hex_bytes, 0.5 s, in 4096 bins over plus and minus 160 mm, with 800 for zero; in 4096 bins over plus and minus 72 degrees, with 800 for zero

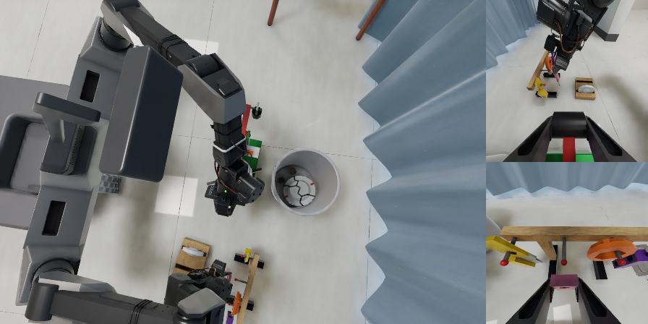R -52 907 -250, 47 87 -13, -27 0 -96, 26. L -59 796 -23, -14 77 -62, -98 0 22, 36. Camera 1080, 0 99 16, 100 0 0

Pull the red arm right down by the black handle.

8837ED867800800800FFF800800800800800800FFF
